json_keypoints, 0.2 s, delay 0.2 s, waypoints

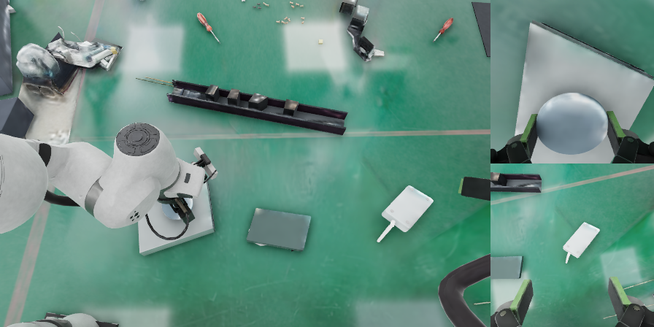R 348 -391 388, 45 1 -89, -1 -100 -2, 90. L 353 170 60, 0 0 -100, -70 -71 0, 80. Camera 120 -39 851, 43 6 -90, 15 -99 0
{"right": {"points": [294.1, -392.2, 495.1, 348.9, -335.6, 389.1, 347.5, -445.8, 386.9]}, "left": {"points": [352.1, 169.8, 179.8, 317.6, 134.6, 59.6, 387.7, 205.3, 60.0]}}

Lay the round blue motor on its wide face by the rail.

{"right": {"points": [350.0, -369.1, 460.5, 384.1, -273.3, 376.2, 368.8, -372.2, 329.8]}, "left": {"points": [373.1, 160.7, 239.9, 351.4, 99.5, 134.7, 393.3, 138.8, 120.0]}}
